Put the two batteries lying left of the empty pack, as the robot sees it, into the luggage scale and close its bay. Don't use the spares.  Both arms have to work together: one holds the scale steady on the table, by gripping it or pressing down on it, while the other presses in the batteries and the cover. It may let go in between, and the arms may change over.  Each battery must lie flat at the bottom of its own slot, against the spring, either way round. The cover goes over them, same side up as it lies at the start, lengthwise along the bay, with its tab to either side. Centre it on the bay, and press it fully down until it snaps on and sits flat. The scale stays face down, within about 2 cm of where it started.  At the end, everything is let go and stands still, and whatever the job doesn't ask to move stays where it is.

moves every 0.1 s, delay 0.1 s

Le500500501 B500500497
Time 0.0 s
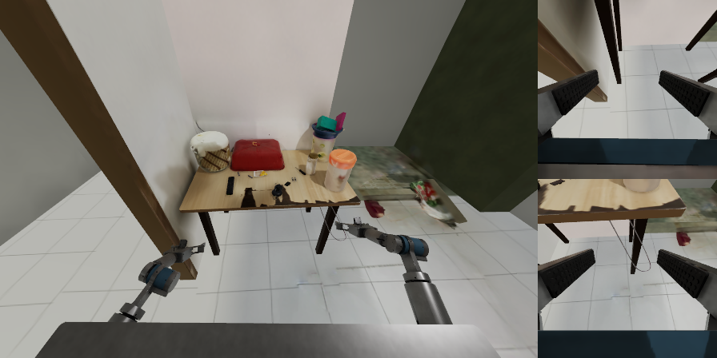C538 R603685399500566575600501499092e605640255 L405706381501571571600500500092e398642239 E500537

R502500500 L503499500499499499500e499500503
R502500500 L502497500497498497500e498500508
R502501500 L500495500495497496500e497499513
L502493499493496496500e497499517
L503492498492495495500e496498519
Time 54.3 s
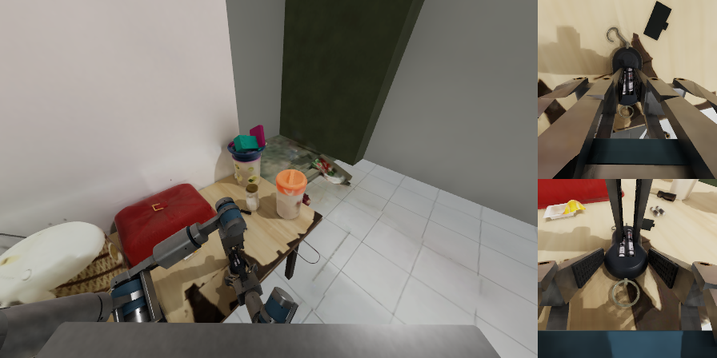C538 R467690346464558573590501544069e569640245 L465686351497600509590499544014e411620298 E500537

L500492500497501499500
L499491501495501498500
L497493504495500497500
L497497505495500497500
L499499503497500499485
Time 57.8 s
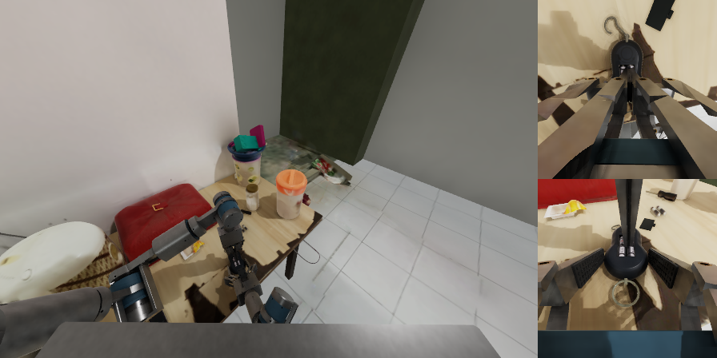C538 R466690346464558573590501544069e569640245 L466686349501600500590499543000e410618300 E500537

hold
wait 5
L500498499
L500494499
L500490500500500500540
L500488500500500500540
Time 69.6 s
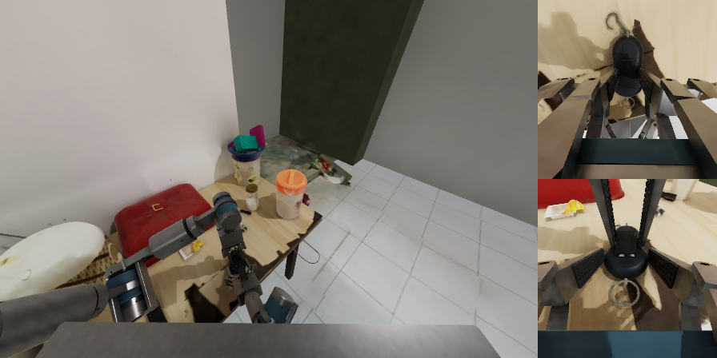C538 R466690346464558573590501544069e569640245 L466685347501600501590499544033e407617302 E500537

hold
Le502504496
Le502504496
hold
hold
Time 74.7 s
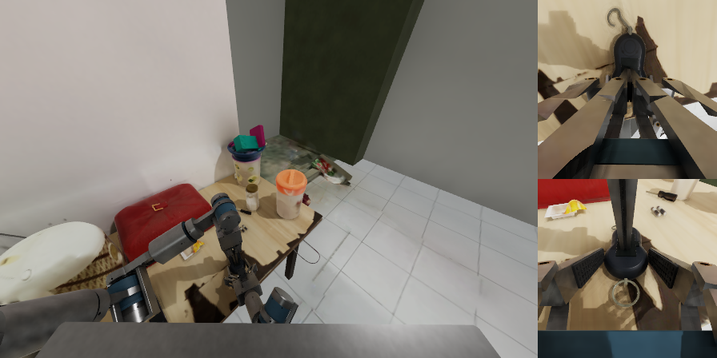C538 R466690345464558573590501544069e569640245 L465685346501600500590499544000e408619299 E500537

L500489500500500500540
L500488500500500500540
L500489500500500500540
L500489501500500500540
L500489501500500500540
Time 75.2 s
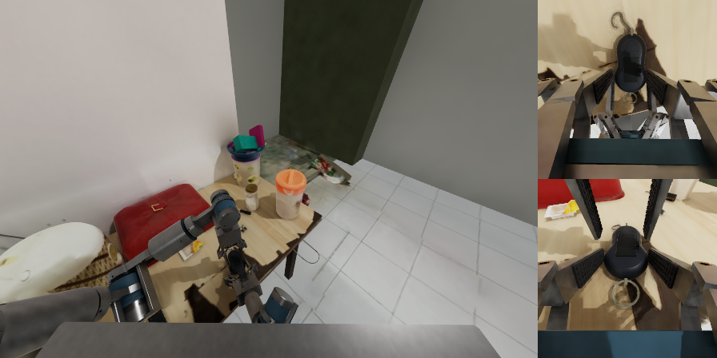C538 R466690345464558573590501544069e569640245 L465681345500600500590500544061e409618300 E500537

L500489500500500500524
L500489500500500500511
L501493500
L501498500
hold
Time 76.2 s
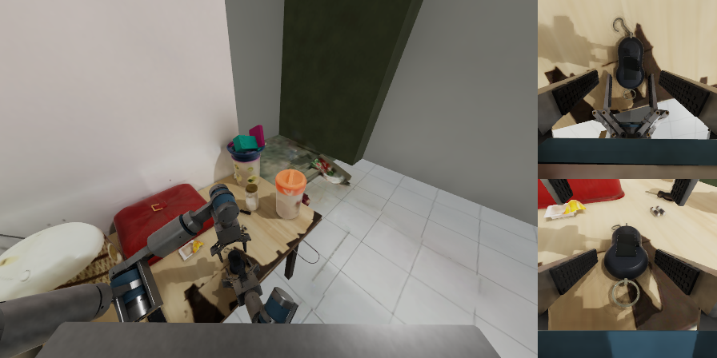C538 R466690345464558573590501544089e570641245 L465677345500600500590500544092e409616302 E500537

hold
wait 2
R501496498
R502491496
R502490496
R502490496
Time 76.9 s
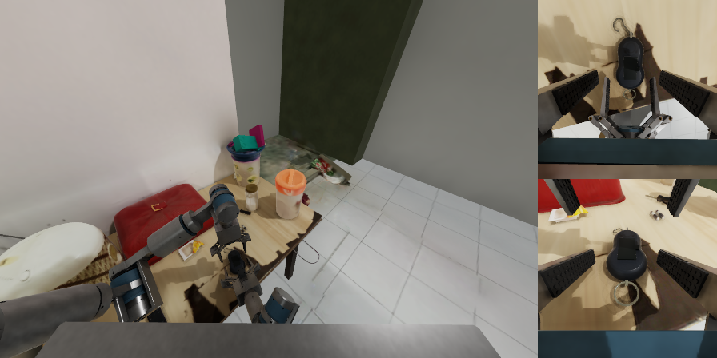C538 R466687345463557573589500545092e570641245 L465677345500600500590500544092e409616302 E500537

R502490496
R503490497
R503490497
R502490496
R502490496
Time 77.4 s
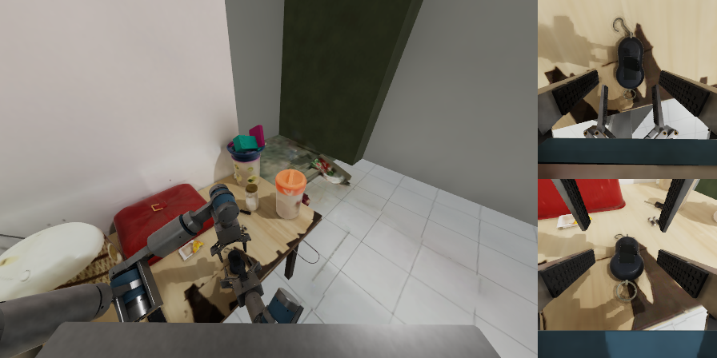C538 R467681343463557573589500545092e571641244 L465677345500600500590500544092e409616302 E500537

R502490496
R501495498
Re502500504
hold
hold
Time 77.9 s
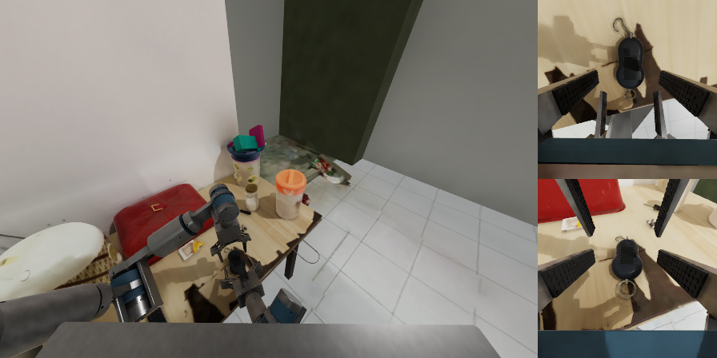C538 R468679341463558573590501545092e571641243 L465677345500600500590500544092e409616302 E500537

hold
hold
hold
hold
hold
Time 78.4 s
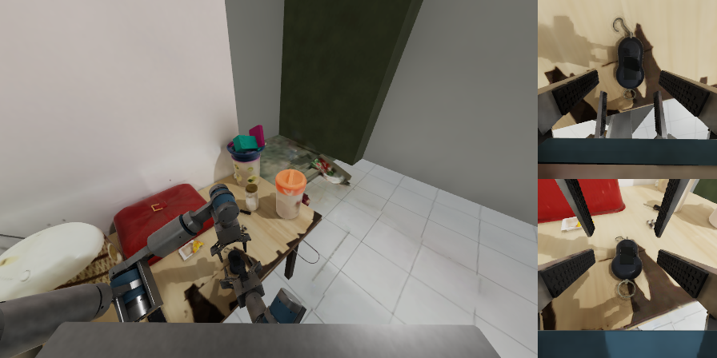C538 R468679341463558573589500545092e571641244 L465677345500600500590500544092e409616302 E500537

hold
hold
hold
hold
hold
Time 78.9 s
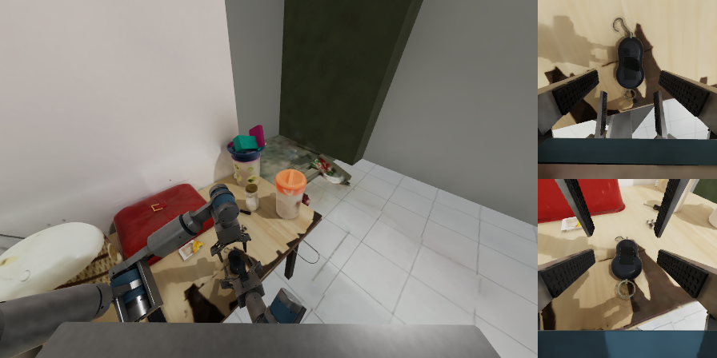C538 R468679341463558573590500545092e571641244 L465677345500600500590500544092e409616302 E500537

hold
hold
hold
hold
hold
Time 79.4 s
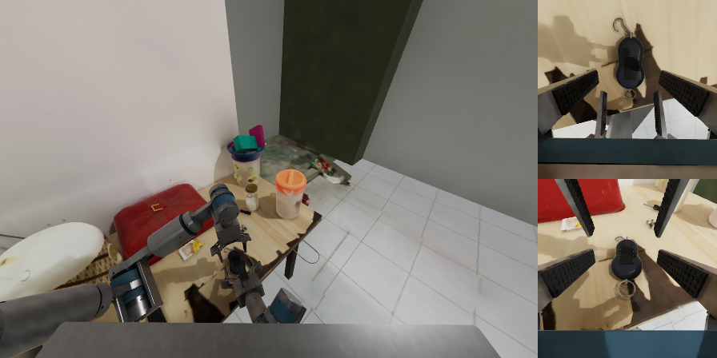C538 R468679341463558573590500545092e571641244 L465677345500600500590500544092e409616302 E500537

done
